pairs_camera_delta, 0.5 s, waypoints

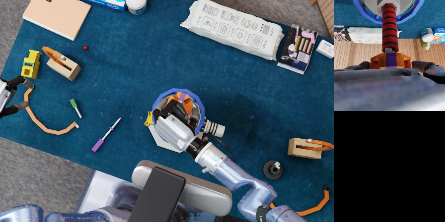R 35 -10 1023, 20 -56 81, -96 -29 3, 67, tips -23 65 137, -29 148 136, -29 84 76, -47 87 73, -63 88 64. L -389 -44 1075, 72 3 69, 29 -92 -26, 40, tips 33 78 135, 38 137 133, 36 85 76, 53 87 71, 71 91 66. Camera 1363, 0 -17 -99

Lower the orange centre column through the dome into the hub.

R: position x=+1 y=+10 z=+60 rotation rx=-0.7 ry=+0.0 rz=+0.7 grip=-45 thumb thumb_x=+0 thumb_y=-1 thumb_z=+0 index index_x=+0 index_y=-1 index_z=+0 | L: position x=+0 y=+0 z=+0 rotation rx=+0.1 ry=-0.1 rz=+0.0 grip=+6 thumb thumb_x=+0 thumb_y=+1 thumb_z=+0 index index_x=+0 index_y=-1 index_z=+0
